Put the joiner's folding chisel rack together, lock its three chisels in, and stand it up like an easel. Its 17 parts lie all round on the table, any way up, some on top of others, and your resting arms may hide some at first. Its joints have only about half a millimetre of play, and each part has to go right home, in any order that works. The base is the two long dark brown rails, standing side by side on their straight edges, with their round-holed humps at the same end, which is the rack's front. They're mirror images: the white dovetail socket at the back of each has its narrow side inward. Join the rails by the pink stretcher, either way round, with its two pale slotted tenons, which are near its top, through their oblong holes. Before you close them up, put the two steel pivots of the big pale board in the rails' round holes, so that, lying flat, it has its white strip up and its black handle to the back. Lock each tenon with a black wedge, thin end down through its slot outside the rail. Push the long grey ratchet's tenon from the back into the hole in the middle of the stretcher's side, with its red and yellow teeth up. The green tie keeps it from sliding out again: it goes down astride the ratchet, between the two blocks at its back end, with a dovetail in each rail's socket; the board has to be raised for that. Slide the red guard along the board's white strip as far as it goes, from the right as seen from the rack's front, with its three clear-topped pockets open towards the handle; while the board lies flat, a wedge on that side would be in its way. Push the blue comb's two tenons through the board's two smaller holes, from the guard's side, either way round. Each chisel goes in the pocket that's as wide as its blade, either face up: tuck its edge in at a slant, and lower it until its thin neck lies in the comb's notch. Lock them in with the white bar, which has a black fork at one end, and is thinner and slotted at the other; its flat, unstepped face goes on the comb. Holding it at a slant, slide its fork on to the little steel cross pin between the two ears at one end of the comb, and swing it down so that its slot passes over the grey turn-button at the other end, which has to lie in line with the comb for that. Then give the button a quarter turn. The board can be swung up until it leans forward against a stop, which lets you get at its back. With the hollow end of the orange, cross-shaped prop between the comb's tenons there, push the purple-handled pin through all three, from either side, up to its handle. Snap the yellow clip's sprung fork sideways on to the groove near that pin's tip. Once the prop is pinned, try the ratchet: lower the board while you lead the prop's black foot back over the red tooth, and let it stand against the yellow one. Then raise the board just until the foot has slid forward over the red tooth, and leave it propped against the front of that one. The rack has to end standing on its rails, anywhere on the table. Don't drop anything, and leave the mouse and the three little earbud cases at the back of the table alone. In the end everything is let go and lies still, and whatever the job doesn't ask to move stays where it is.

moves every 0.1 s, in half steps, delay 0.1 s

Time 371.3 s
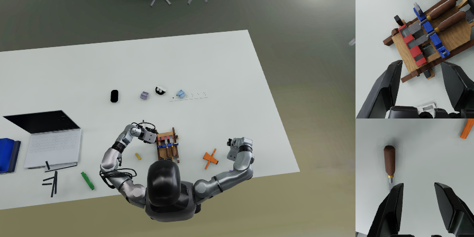C568 R577756304504598519408496540038e561683264 L463743311560580500464527410048e418698268

R541524486496514496500
R537518490497512497500
R531514492497510497500
R529510492499508496500
R524510491497508497500
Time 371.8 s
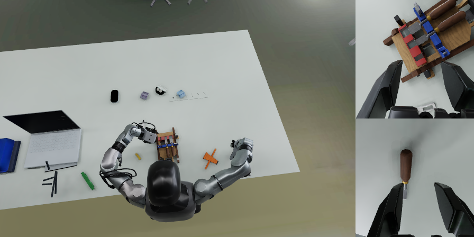C568 R582761301507599515411499545038e560687267 L463743311560580500464527410048e418698268

R523508489499508499500
R524508491499508499500
R523508489497508497500
R520506492499508496500
R516500493500506497500
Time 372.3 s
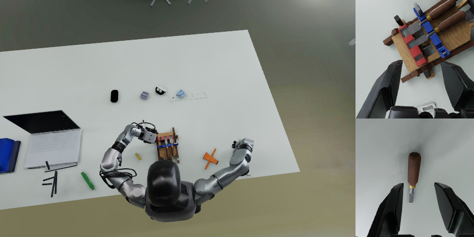C568 R585763301507599514412500547038e560689268 L463743311560580500464527410048e418698268

R513498493
R513498493
R513500493
R513500493
R513500493
R511498495
R511498495
R511500495
R511500495
R511498495
R513498493
R513498493
R516502496497506497500
R521506499499508499500
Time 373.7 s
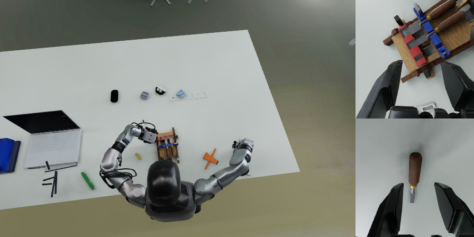C568 R585763301507599514412500548038e559690269 L463743311560580500464527410048e418698268

R520504498499508499500
R519496496500508497500
R514508495500506497500
R513520496
R516524496
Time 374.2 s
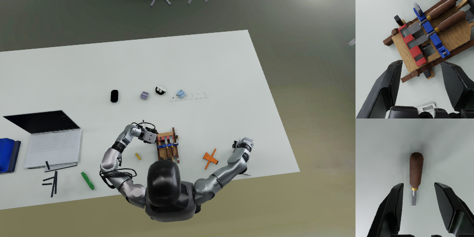C568 R586766300507599512414500550038e558693270 L463743311560580500464527410048e418698268

R513518502
R516514499
R516512499
R513512499
R516508499
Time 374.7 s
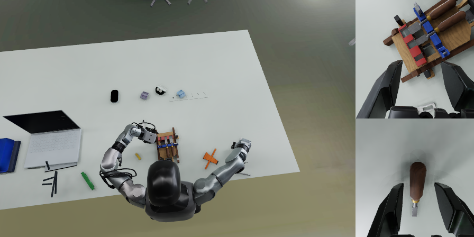C568 R586771300507599513414499551038e557697272 L463743311560580500464527410048e418698268

R514502498
R513498499
R511498495
R510498496
R510498496
R511498495500502497461
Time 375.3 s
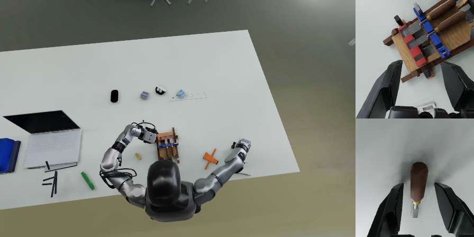C568 R586772301507599513414500551038e557699272 L463743311560580500464527410048e418698268

R510498496500502497461
R511498495500502497476
R511498495499502496484
R510498496497502497484
R510498496499502499484
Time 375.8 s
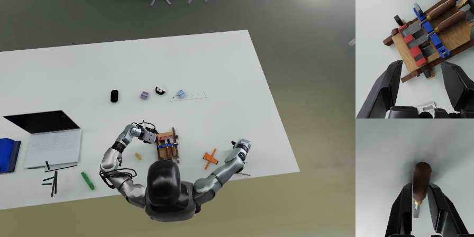C568 R586772301508599513414500551016e557698272 L463743311560580500464527410048e418698268

R511494495
R510492493
R512492492
R513494493
R516494496500502494490
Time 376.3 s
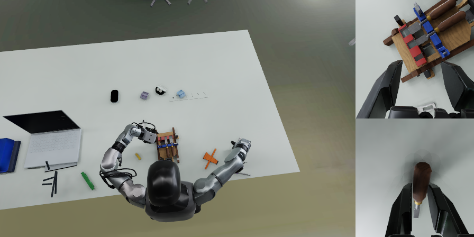C568 R585771301505599514414498551016e557698272 L463743311560580500464527410048e418698268

R516494496500502494490
R514494498
R514494498
R514494498
R514494498
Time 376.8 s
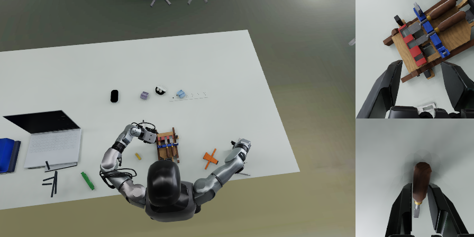C568 R586771301506599514414499551016e557698272 L463743311560580500464527410048e418698268

R514494498
R514494498
R514494498
R514494498
R511494498
R507496499
R504498499
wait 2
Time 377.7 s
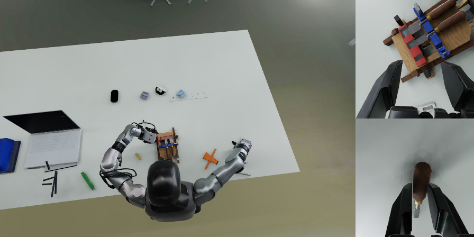C568 R587771301508599513414500551016e558697271 L463743311560580500464527410048e417698267

R501480499 L485508475499504499514
R501462499 L470516448497506497514
R499458496 L471520440496508496508
R482466495496494501490 L474522434496512496500
R463466502499490501490 L474524431496514496500
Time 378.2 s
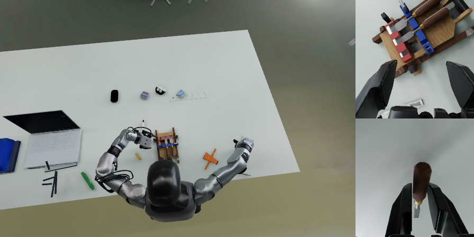C568 R587764302508598516415499552016e559692270 L458745304561579498463526411062e413698263

R460470504500490503490 L468522437497510497500
R439480511503484506490 L476520437496512496500
R429480518505482506490 L475520438496512496500
R417476523508480506490 L471522437496512496500
R437486521505484506490 L482516454497508497500
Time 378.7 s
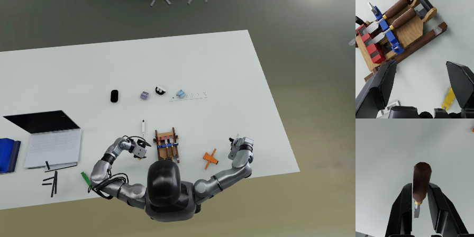C568 R576756304505598519410496543016e561683265 L451749290563577491458525413062e409698254

R433488519505484506490 L492510474
R426484523507484507490 L500506489
R406478528510480510490 L499508493
R430484522507486507490 L497508491
R429484518507486507490 L497508491
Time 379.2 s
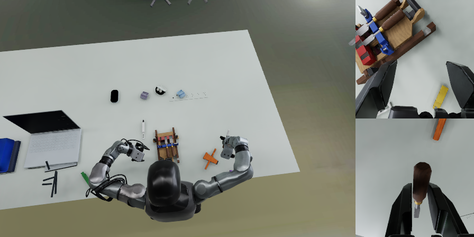C568 R563754307499597522406492533016e561681263 L450750288564576490456526414062e408697252

R420484517508486509490 L499508493
R402480521510484510490 L499506493
R427484516508488509490 L499508493
R426484515507488507490 L499508493
R418484512507486507490 L497508494
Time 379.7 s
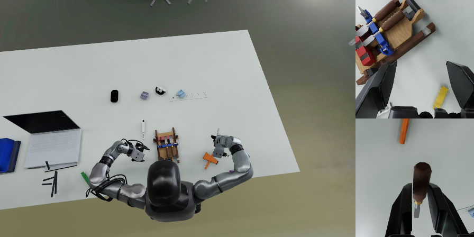C568 R551752309495597525404488526016e560679263 L450750288564576490456526414062e408697252

R399482513507484510490 L499506493
R425484510505488509490 L499508493
R423484506505490509490 L499508493
R418484503505488509490 L497506494
R398482503505486509490 L496506493
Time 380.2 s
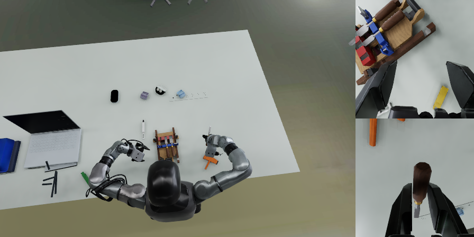C568 R536750310490596527403485519016e559679266 L450750288564576490456526414062e408697252

R422484502504488507490 L496506493
R425484499504490507490 L499506493
R420484493503488506490 L499506493
R401484491501486507490 L496508493
R425484493501490507490 L497508494
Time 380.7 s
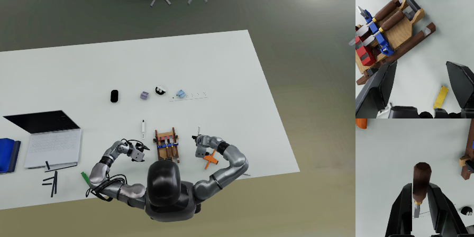C568 R520749308486596526402483511016e555679271 L450750288564576490456526414062e408697252

R428486488500490506490 L497506494
R421484483501488504490 L499506493
R403484479500486506490 L499506493
R430486484500490506490 L499506493
R433486481497490503490 L497506494
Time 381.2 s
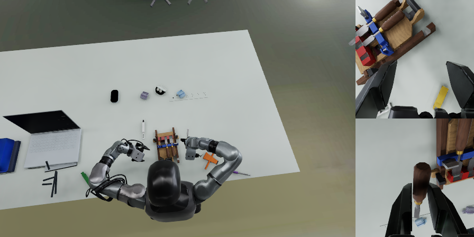C568 R506748305483596523402482505016e549679277 L450750288564576490456526414062e408697252

R426488474497488500490 L497506494
R408488466494484500490 L497506494
R436488475499490501490 L499506493
R437490471497490500490 L499506493
R430494464494488497490 L497506494
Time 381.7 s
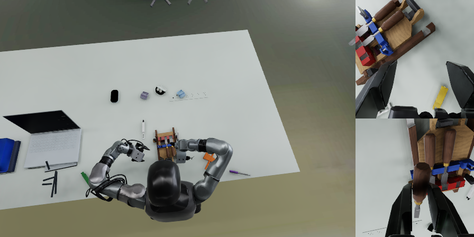C568 R495748300486597519401486500016e539679283 L450750288564576490456526414062e408697252

R415494454492482494490 L497506494
R443492471494490497490 L497506494
R447496470496490496490 L499506493
R449502466495488491490 L497506494
R442504459495484491490 L499504496
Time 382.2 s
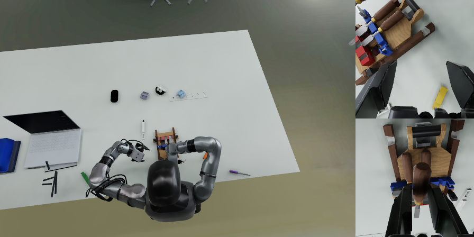C568 R482750291492599511401493489016e528680287 L450750287564576490456525414062e408697252

R453500470496490493490 L499504496
R461496476497492497490 L499504496
R468502486497494500490 L499504496
R475506494 L499504496
R479510495497494503490 L499504496
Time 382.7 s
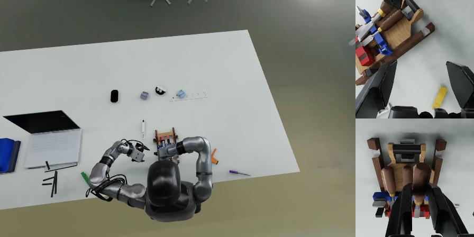C568 R476753288497600509401499485016e518683288 L450750287564576490456525414062e408697252

R483510494499494501490 L499504496
R483510494499494501490 L499504496
R483510494 L497504497
R483512494497494503490 L497504497
R485506492497494503490 L497504497
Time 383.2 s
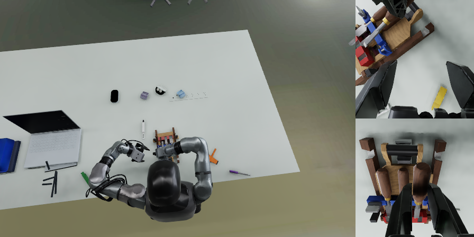C568 R475756288499600508401500484016e515685288 L450750287564576489456525414062e408697252

R486500494 L499502499
R487496493 L499502499
R489496491
R488496490
R488496490
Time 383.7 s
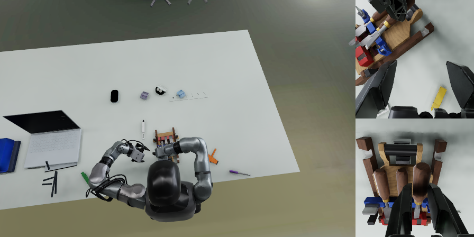C568 R475757288499600507401501483016e514686288 L450751287564576489456525414062e408697252

R488496490
R489496491
R489496491
R489496491
R489494491
R489494491
R489494491
R489494491
R489500494497498503490
R489506497
R487510501497500500490
R489510502
R492506500
R494500497
R493498496
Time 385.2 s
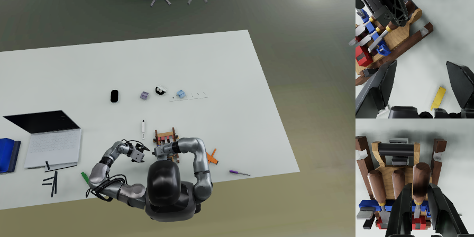C568 R474759289500600506401501484016e513688288 L450751287564576489456525414062e408698252

R493498496
R493496496
R493496493
R493496493
R492496494
R492496494
R493496493
R492496494
R492496494
R495496494
R490496493
R488496490
R488494490
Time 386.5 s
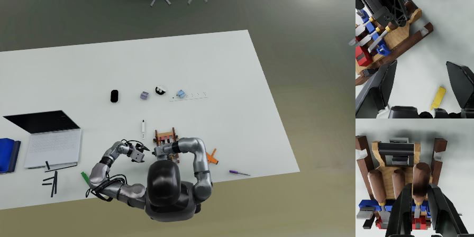C568 R474759289500600506401501484016e513688288 L450751287564576489456525414062e408698252

R487494493
R489494494
R489494494
R489494494
R490494493
R490494495
R492494494
R490494493
R490494493
R492494494
R490494493
R490494493
R489492497
R487490501497500503490
R489490500
R489492497
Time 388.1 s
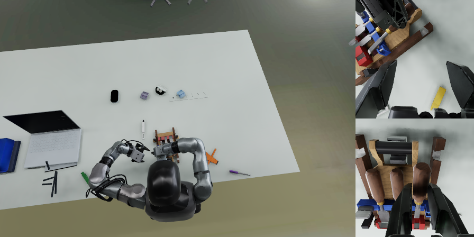C568 R473759290501600506401502485016e512688288 L450751287564576489456525414062e408698252

R490494495
R490494498
R489494497
R490496498500498503490
R489496500
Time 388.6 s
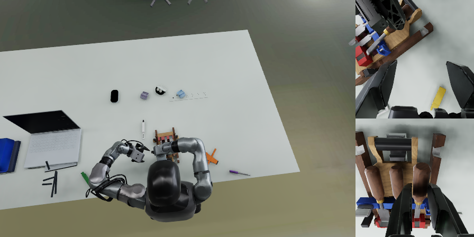C568 R473759291501600506401502485016e512688288 L450751287564576489456525414062e408698252

R489496500
R490498501501498504490
R492498500
R492498497
R493496496
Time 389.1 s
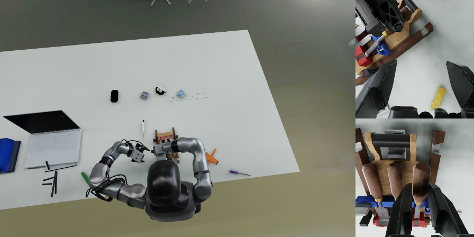C568 R472759292500600507401501485016e512688288 L450751287564576489456525414062e408698252

R493496496
R493496496
R493496496
R493496496
R493498496
R493498496
R493496496
R493496496
R493496496
R493496496
R493496496
R494498497
R497502497
R500504500
R501504501
R501504501
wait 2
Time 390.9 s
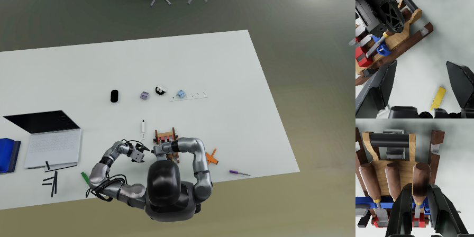C568 R472759292499600507401500484016e512688288 L450751287564576489456525414062e408698252

hold
R501502504
R500502508503500500490
R498502513
R500504514
R498506510506498500490
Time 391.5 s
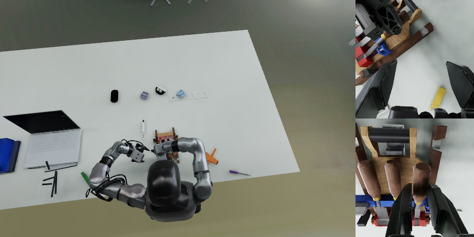C568 R472760293499600508401500485016e512689288 L450751287564576489456525414062e408698252

R500510506511498500490
R500512503514500500490
R500512500516500502490
R500514500516500502490
R500514500517500503490
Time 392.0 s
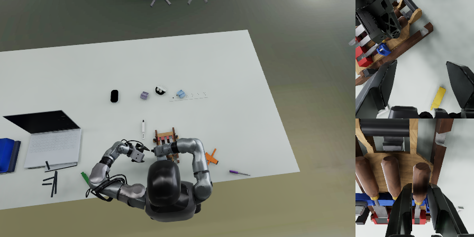C568 R472762295498598517401500484016e511690288 L450751287564576489456525414062e408698252

R500514500514500503490
R500512500510500502490
R499508499
R500504497
R502504496
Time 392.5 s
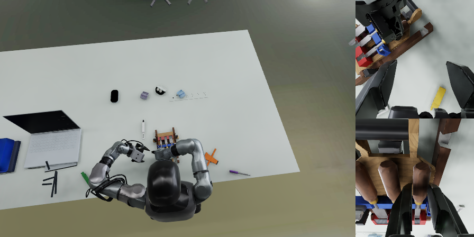C568 R472764295497597524401500485016e510691288 L450751287564576489456525414062e408698252

R502502496
R500502494
R500502494
R502502496
R502502496
R502502496
R500502494
R502502496
R500502497
R500502497
R500502497500498500514
R500502497500498500508
R500502497500498500505
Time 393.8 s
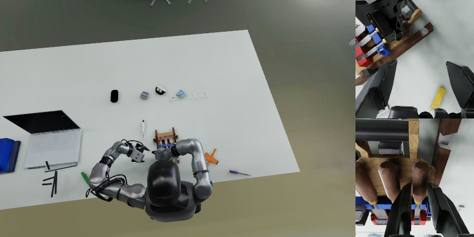C568 R472764295496597524401500485025e510691288 L450751287564576489456525414062e408698252

hold
hold
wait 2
R500478497
R500454494
R509438492 L495506518508512509471
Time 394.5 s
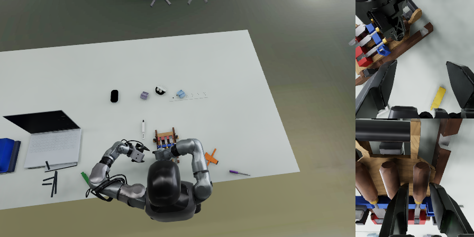C568 R472761295496597526401500484024e512689288 L450751287564576489456525414062e409698253

R516436491 L490512536518522519471
R541448494 L486514546522526523484
R560458496 L483512543522522523500
R569468498 L485512539519520520500
R543484496 L484512545522522523500
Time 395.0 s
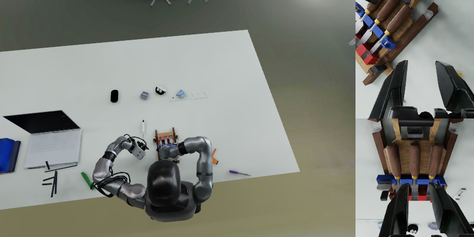C568 R482750296496597525401500486024e521680288 L448754294551585490439528426034e412700259

R517494495 L483514552525526526500
L481514556526530528500
L480514557527530529500
R499496501 L481514559527530529500
R497496503 L478514559527528529500
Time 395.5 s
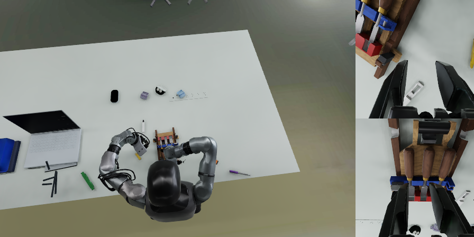C568 R484749295496597524401500484024e525678287 L445758306532595498420526446034e417702267

L478514559527528529500
L476512559527528529500
L477512560527530529500
L476512559527530529500
L480508538518520522500
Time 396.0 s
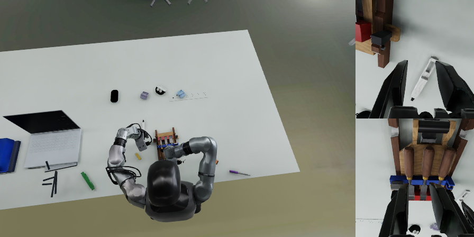C568 R484749295496597524401500484024e525678287 L443761317517598510407519468034e424702274

L479506533516516520500
L486506535515518519500
L487506539516520520500
L482502525512510516500
L484500521511508514500
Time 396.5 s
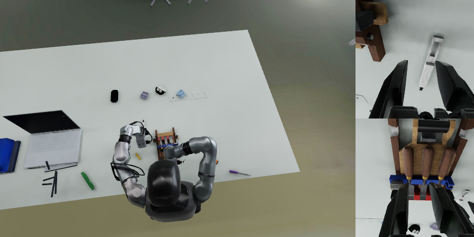C568 R484749295496597524401500484024e525678287 L441763324506598520402509484034e430702278

L492498521511510512500
L492502521510512513500
L492500524511510512500
L492498524511510512500
L491496525511510512500
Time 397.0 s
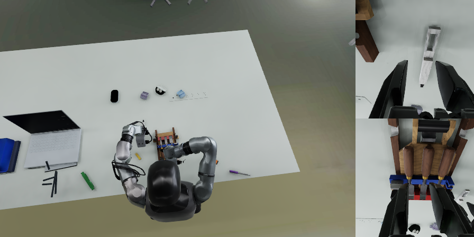C568 R484749295496597524401500484024e525678287 L440765327502597526401504491034e431702278

L494496520508508509500
L492496515505504509500
L494494511503502506500
L497492508
L494492505
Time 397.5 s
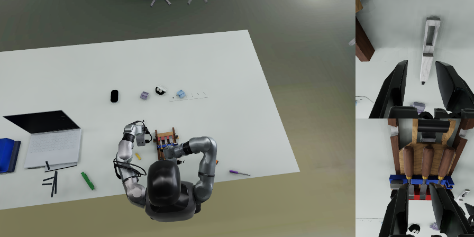C568 R484749295496597524401500484024e525678287 L439765329500596528400502494034e433702279

L496492504
L496492507
L497492506
L496492507
L497492506
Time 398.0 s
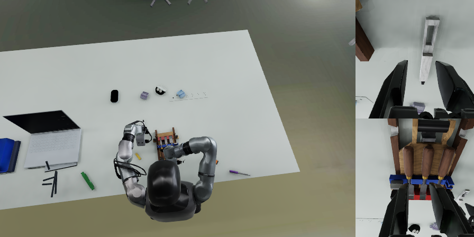C568 R484749295496597524401500484024e525678287 L439765329500596528400502494034e433702279

L497492506
L497492506
L497492506
L498492507
L497496506
L497496506
L497496506
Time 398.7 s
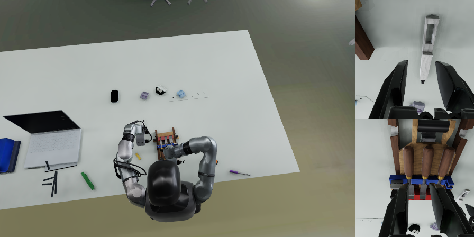C568 R484749295496597524401500484024e525678287 L439765329499596528400501494034e433702279

L498496504
L498496504
L500496503
L498496504
L500496503
L498496504
L500496503
L494506505
L493514510503500503500
L487520510
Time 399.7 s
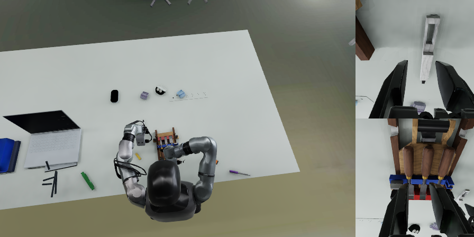C568 R484749295496597524401500484024e525678287 L439766330500596529400501495034e434703280

L486518508503498503500
L487514507
L491514505
L493514504
L493508504
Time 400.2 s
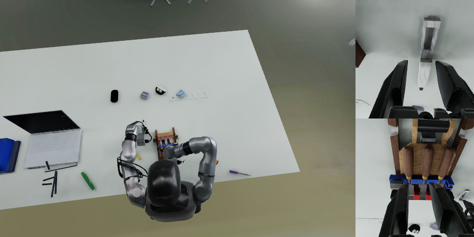C568 R484749295496597524401500484024e525678287 L438770331500596529400502494034e437705280

L493502504
L491500503
L494500503
L496500501
L496500501498500504465
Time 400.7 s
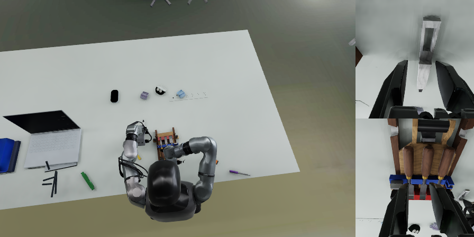C568 R484749295496597524401500484024e525678287 L438770331500595530400502493034e439706281

L494500500498500504465
L494498500498500504480e500498500
L492498500500500503487
L492500500500500506487
L493498498501502504487
L496496498
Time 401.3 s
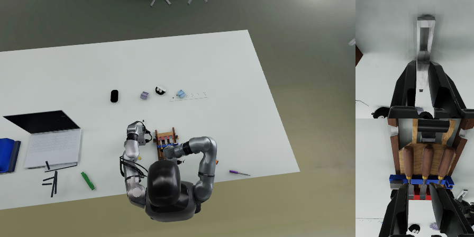C568 R484749295496597524401500484024e525678287 L437770331499596529400501493013e439706281

L497492500e493494498
L506494503
L500494503
L498494504
L501494504
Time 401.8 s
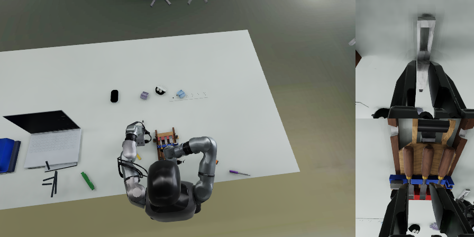C568 R484749295496597524401500484024e525678287 L437770330499596529400501494013e437705280

L500494506
L500494506e510500505
L500494506
L500496506
L500496506
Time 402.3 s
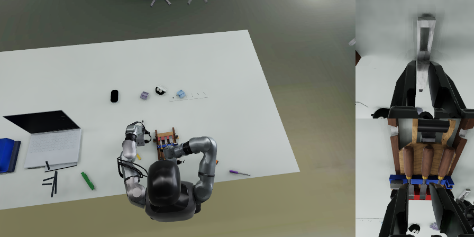C568 R484749295496597524401500484024e525678287 L437770331499596529400501493013e437705280

L498496504
L498496504
L498496504
L498496504
L497496503
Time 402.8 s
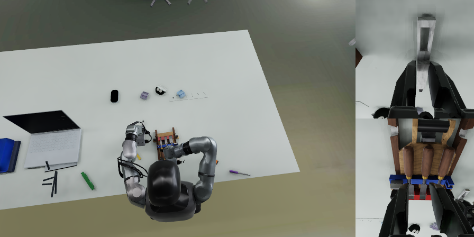C568 R484749295496597524401500484024e526678287 L438770331499596529400501493013e436705280

R502498496494512511525 L497472500
R505498490489520524525 L497446497
R503498486485524531515 L496428490500498497490
R503500483485522528500 L489426483497494497490
R500502486488516522500 L491442484496494496490
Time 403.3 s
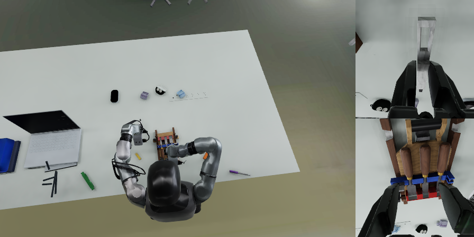C568 R485749294485597520401485497049e532679286 L433760329496595530401499490013e430699278

R500502486488516519500 L489444483497494494490
R500502489489516521500 L478438480499492496490
R502504487488518522500 L471428478499490496490
R500504489492512515500 L488452484499496496490
R500502489491510514500 L489454483497494494490
